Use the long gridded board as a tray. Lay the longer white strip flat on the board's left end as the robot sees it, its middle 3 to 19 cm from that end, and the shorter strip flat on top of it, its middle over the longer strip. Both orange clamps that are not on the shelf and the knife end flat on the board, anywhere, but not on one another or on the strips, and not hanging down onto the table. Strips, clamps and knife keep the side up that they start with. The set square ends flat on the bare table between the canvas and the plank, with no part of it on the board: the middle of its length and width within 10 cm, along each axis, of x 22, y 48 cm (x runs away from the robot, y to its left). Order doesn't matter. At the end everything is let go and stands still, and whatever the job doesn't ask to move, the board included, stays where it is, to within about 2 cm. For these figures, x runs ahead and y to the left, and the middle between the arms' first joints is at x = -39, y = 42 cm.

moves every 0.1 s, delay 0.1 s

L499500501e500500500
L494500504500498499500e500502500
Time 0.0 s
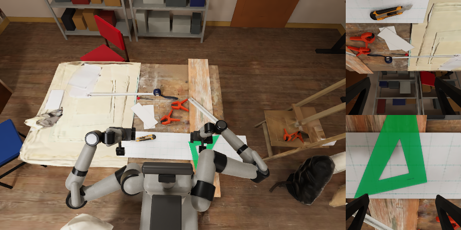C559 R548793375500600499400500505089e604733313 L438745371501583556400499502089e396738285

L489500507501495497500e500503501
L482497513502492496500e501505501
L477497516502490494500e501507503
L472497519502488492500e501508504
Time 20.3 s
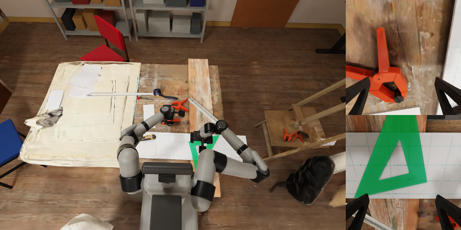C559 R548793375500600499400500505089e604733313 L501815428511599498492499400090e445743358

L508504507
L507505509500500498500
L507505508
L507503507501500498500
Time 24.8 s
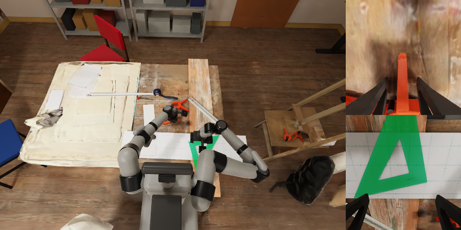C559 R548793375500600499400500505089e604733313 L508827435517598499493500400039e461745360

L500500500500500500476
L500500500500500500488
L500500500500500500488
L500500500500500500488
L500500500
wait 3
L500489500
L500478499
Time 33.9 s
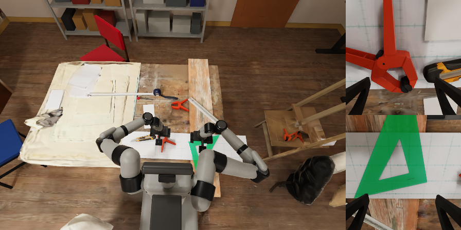C559 R548793375500600499400500505089e604733313 L482815399499600501400499504089e419733348

L473510563515494502500e512521504
L469512555513494503500e512520503
L467515542509494504500e512519502
L470516530505494503500e511517501
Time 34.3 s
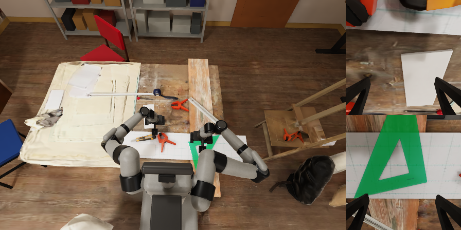C559 R548793375500600499400500505089e604733313 L469818425493597523400494494089e423740350

L477514519503496502500e509514500
L487510509501498501500e505509500
L498507501e502505499
L502503499
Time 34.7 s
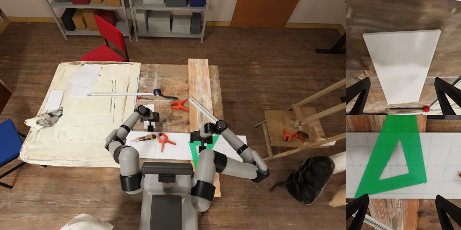C559 R548793375500600499400500505089e604733313 L460821433487595527401490488089e426745350

L502502499
L501502499
L500502499
L500502499
hold
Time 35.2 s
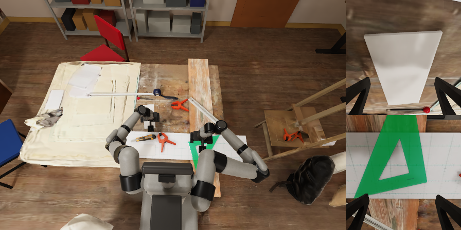C559 R548793375500600499400500505089e604733313 L460822433488596526401490488089e426745350

hold
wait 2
L501502501
L502504502
L502506501
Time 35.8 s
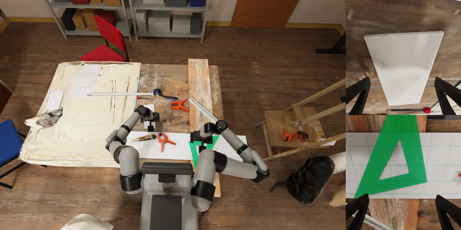C559 R548793375500600499400500505089e604733313 L460822433488596527401491488089e427745350

L502504501
L501504500
L500505500
L500506500
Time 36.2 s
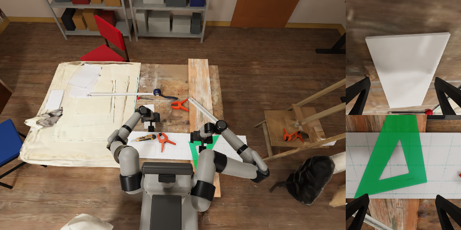C559 R548793375500600499400500505089e604733313 L461824434488596527401491489089e428746351

L499507500
L500506500
L500505500
L500500500
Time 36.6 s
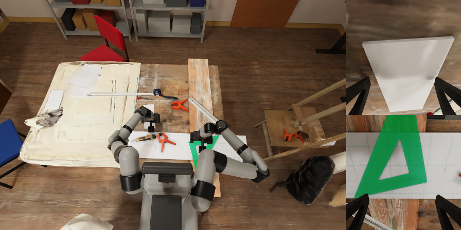C559 R548793375500600499400500505089e604733313 L461826434488596527401491489089e429747351

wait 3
L498500500
L496500499
L495500499501499500500
L494499499
L493501498
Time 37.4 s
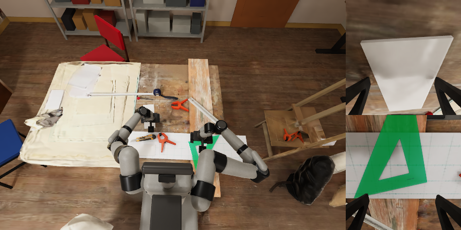C559 R548793375500600499400500505089e604733313 L461826434488596527401491489089e429747351

L494501498
L495500499
L495500499
L495500499
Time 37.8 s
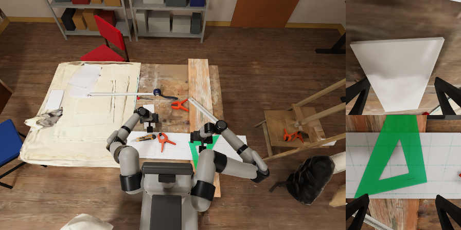C559 R548793375500600499400500505089e604733313 L458826433488595527401491488089e427746350

L495501500500500498500
L497502500500500496500
L497501500500500496500
L494503499500499497500
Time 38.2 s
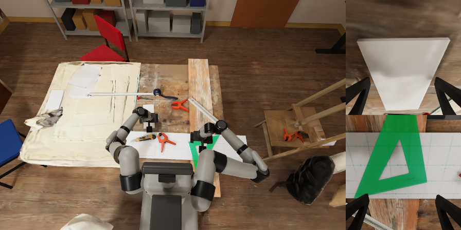C559 R548793375500600499400500505089e604733313 L458826434492596528401495488089e426746350

L494504499501499497500
L495505499501500497500
L496504499
L498502500
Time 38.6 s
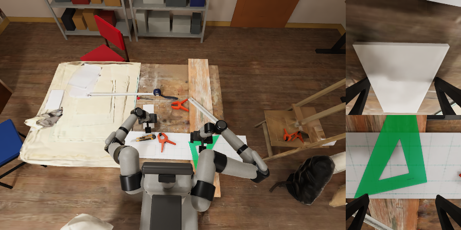C559 R548793375500600499400500505089e604733313 L457827433497596528401500488089e425747349

L498501500
L498501500
L498501500
L498501500
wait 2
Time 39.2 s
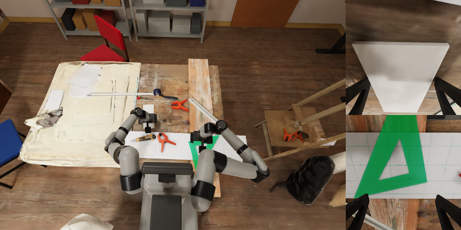C559 R548793375500600499400500505089e604733313 L457827433497596528401500489089e425747349

L499501500500500500460
L499501499500500500460
L500501499499500500460
L500501499499500500460
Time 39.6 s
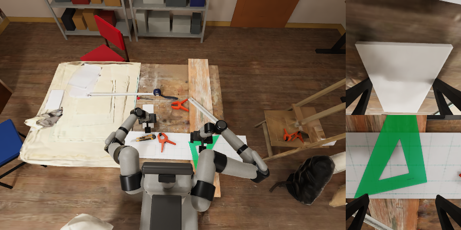C559 R548793375500600499400500505089e604733313 L457827433497596528401500489083e425747349

L500501499500499500460
hold
hold
L501489500
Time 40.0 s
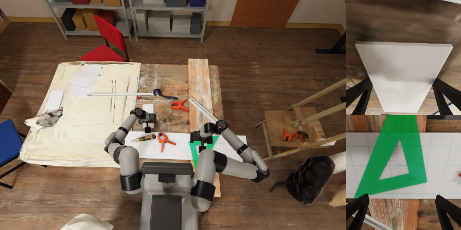C559 R548793375500600499400500505089e604733313 L457827433497596528401500488083e425747348

L502477500
L500480502
L500489503
L501495502
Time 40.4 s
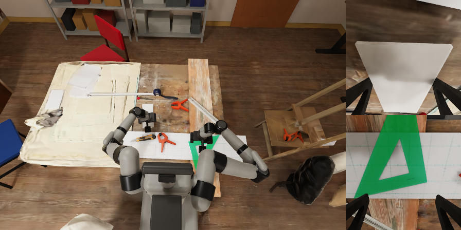C559 R548793375500600499400500505089e604733313 L457823432497596527401501487083e423746348

L501496501
L501496502
L501496502
L501496502
L501496502
L501498501
hold
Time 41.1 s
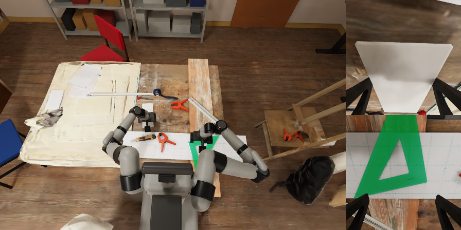C559 R548793375500600499400500505089e604733313 L456822433497596528401500487083e422745348

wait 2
L500483495500495500490
L500466490500489500490
L497454488501483500490
L493454485500481501490
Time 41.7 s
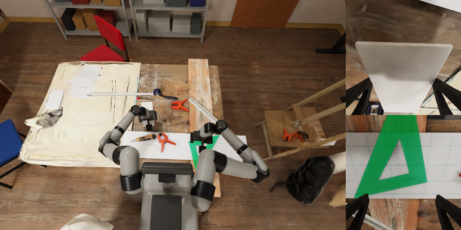C559 R548793375500600499400500505089e604733313 L458812431495596528403502477083e418743345

L494456480499481501490
L495459478499482500490
L495465473499482500490
L494470470499481501490
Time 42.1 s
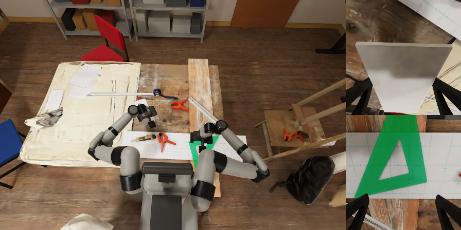C559 R548793375500600499400500505089e604733313 L458793423488596525412502452083e408735339

L496480466499482501490e483471485
L497490464499484500490e485468485
L495493472499488501490
L495490477501488501490
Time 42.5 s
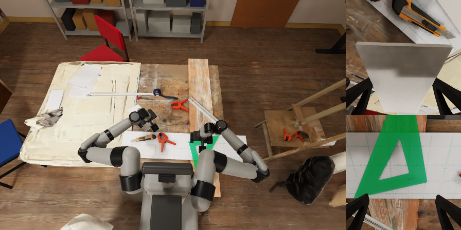C559 R548793375500600499400500505089e604733313 L457786409482596520426500433083e402726333

L497496468500487500490e492477488
L499501465500488500490e494475488
L495502470501487501490
L497503473503485501490
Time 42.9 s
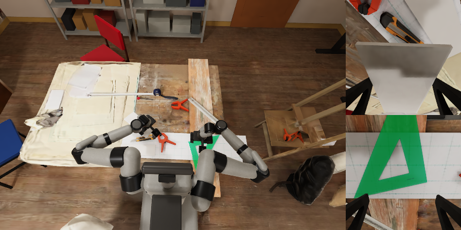C559 R548793375500600499400500505089e604733313 L457785396479597515439500421083e399719329

L499508474500489500490
L499517476499488500490e503495500
L497523476500485500490e505497503
L499516485501489500490
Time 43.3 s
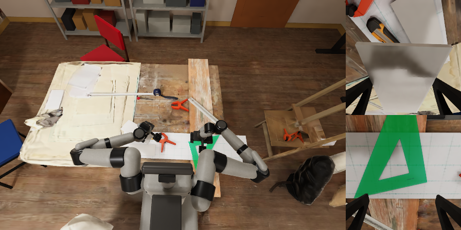C559 R548793375500600499400500505089e604733313 L456790384476597510455498411083e399718327

L501516494503489500490
L501527490502487500490
L501532485499488500490e510510512
L501534486498489500490e511509513
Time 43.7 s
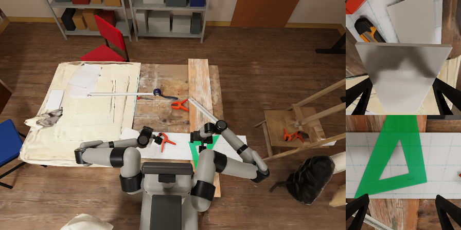C559 R548793375500600499400500505089e604733313 L456799379474596508471500404083e401722329

L501529496502489500490
L502528498503489500490
L502523492500493500490
L502521492499494499490
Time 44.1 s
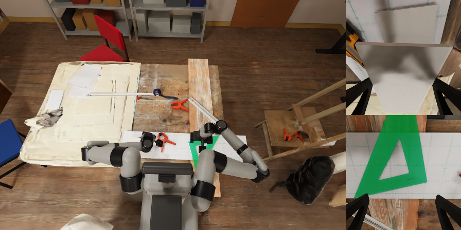C559 R548793375500600499400500505089e604733313 L455810375473596503487500401083e405728333

L501519496501494500490e507509505
L500519496501494500490e507509506
L501515494500495500490
L500507500501497500490
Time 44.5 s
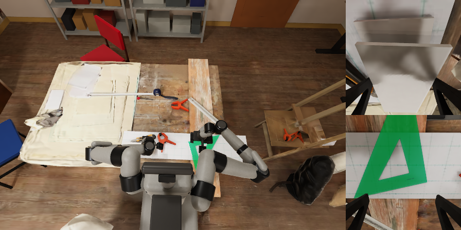C559 R548793375500600499400500505089e604733313 L456817372473596501494499400083e407732334

L500508501
L499509501
L500509501
L501506500
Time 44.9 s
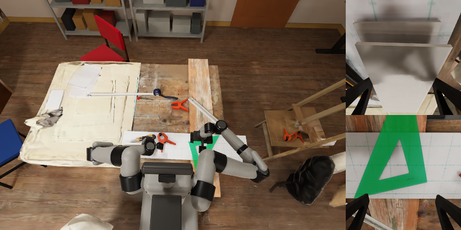C559 R548793375500600499400500505089e604733313 L455819373473596501496500400083e408734335

L500506501
L500507501
L500508501
L500507501
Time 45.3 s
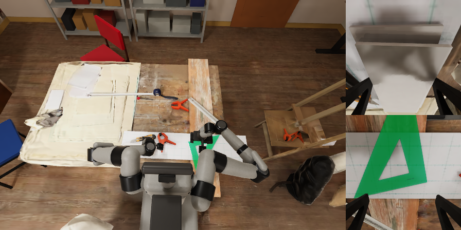C559 R548793375500600499400500505089e604733313 L456822373473596501496500400083e409736334

L500505501
L500503501
L500502501
L500502501
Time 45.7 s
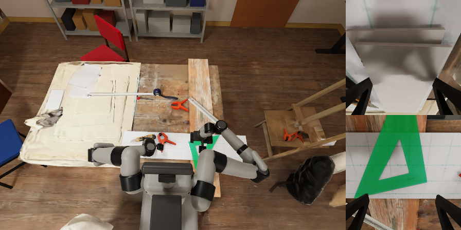C559 R548793375500600499400500505089e604733313 L456823373473596501496500400083e409737334

L500502501
hold
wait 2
L500501500500500500514
L500501500500500500508
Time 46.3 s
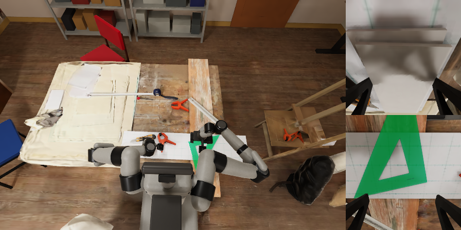C559 R548793375500600499400500505089e604733313 L456823373473596501496500400083e409737334

L500500500500500500507
hold
hold
hold
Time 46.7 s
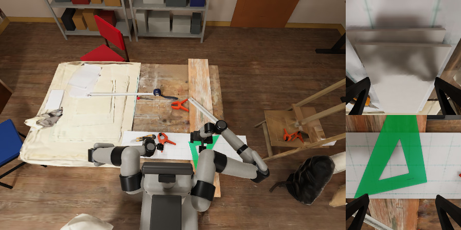C559 R548793375500600499400500505089e604733313 L456823373473596501496500400089e408736334

hold
L499494500
L499487499
L485487499
L469490500
L458493500
L473498495
